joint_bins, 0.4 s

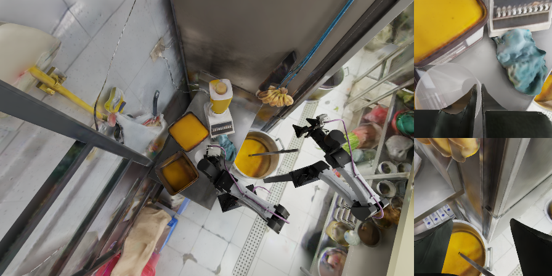R joints 7 34 29 -10 1 0, 273 -194 213, 96 12 -25, 12 -99 0, 83. L joints 36 57 45 -34 36 34, 261 319 169, 80 -14 -58, -20 -98 -4, 6. Camera 98 386 1156, 25 -7 -96, -30 -95 -1

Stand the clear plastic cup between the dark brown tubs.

128 128 128 128 128 128 246 128 127 120 137 129 128 0
